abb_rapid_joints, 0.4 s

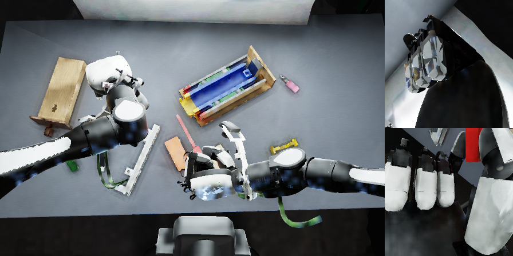R joints -44 -64 48 -80 29 -87, 321 6 100, 43 21 -88, 47 -88 2, 16, tips 39 92 67, 40 51 74, 25 72 4, 39 72 -9, 55 69 -26. L joints 18 -70 55 71 80 -36, 469 181 130, 27 -44 -85, 86 51 1, 73, tips 24 -120 73, 30 -23 76, 17 -69 6, 32 -69 -7, 46 -70 -20. Camera 155 8 867, 29 2 -96, 0 -100 -2
T_ROB_R: MoveAbsJ [-43.6,-64.4,47.7,-79.7,28.8,-87.2], vmax, fine, tool0;
T_ROB_R: g_MoveTo 15.8;
T_ROB_R: Set_thumb [38.8,91.7,67.2];
T_ROB_R: Set_index [40.2,51.3,73.7];
T_ROB_R: Set_middle [25.0,72.3,4.1];
T_ROB_R: Set_ring [39.5,72.3,-8.6];
T_ROB_R: Set_little [54.5,68.8,-25.6];
T_ROB_L: MoveAbsJ [17.9,-70.2,55.4,71.2,80.0,-35.8], vmax, fine, tool0;
T_ROB_L: g_MoveTo 73.5;
T_ROB_L: Set_thumb [24.1,-120.0,72.7];
T_ROB_L: Set_index [29.9,-23.0,75.6];
T_ROB_L: Set_middle [17.5,-68.8,5.9];
T_ROB_L: Set_ring [31.6,-69.0,-7.4];
T_ROB_L: Set_little [45.9,-69.7,-20.4];

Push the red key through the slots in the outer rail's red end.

T_ROB_R: MoveAbsJ [-53.7,-57.1,51.5,-72.4,44.0,-100.0], vmax, fine, tool0;
T_ROB_R: g_MoveTo 0.0;
T_ROB_L: MoveAbsJ [17.8,-70.1,55.7,71.0,80.1,-35.7], vmax, fine, tool0;
T_ROB_L: g_MoveTo 78.7;
T_ROB_L: Set_thumb [24.3,-119.3,72.7];
T_ROB_L: Set_index [29.9,-23.2,75.6];
